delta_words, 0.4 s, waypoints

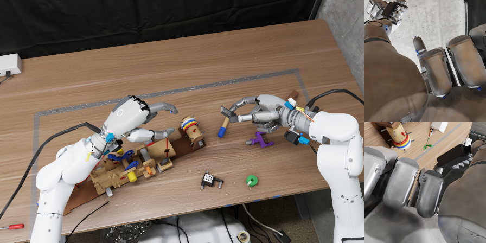R 142 833 452, -89 41 -22, -11 -65 -76, 49, tips -67 -133 234, -64 -195 235, -30 -145 134, -9 -147 131, 10 -153 122. L -27 809 427, 83 51 22, 19 -62 76, 35, tips -63 146 224, -62 193 226, -30 153 127, -9 155 123, 10 161 115. Camera 1131, 0 88 47, 100 0 0

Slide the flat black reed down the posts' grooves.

R left 75 up 3 near 8 tipnear 4 ccw 14 tipleft 1 close 47i500500500m500500500r500500500 L right 0 tipaway 0 open 1r500500500
